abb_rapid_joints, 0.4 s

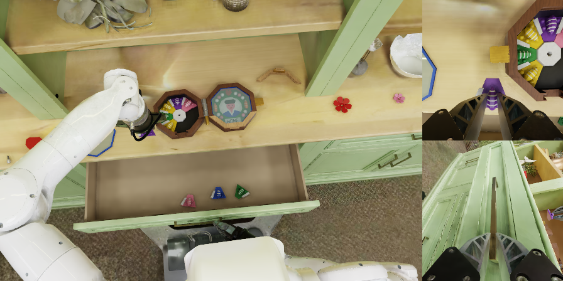R joints -95 -49 12 -78 -53 6 -48, 216 -1 66, 63 75 -19, 29 0 96, 9. L joints -3 -48 14 -83 -161 46 65, 500 194 267, 13 0 -99, 0 -100 0, 13. Camera 89 35 1233, 34 -4 -94, -11 -99 0
T_ROB_R: MoveAbsJ [-95.5,-48.8,12.0,-77.6,-53.0,6.2,-47.7], vmax, fine, tool0;
T_ROB_R: g_MoveTo 9.2;
T_ROB_L: MoveAbsJ [-3.0,-47.8,13.8,-83.4,-160.7,46.2,64.9], vmax, fine, tool0;
T_ROB_L: g_MoveTo 12.7;

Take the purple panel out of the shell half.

T_ROB_R: MoveAbsJ [-95.7,-48.6,11.7,-77.8,-53.2,6.0,-48.0], vmax, fine, tool0;
T_ROB_R: g_MoveTo 0.0;
T_ROB_L: MoveAbsJ [-0.1,-43.3,13.7,-84.0,-153.7,48.8,59.4], vmax, fine, tool0;
T_ROB_L: g_MoveTo 0.0;
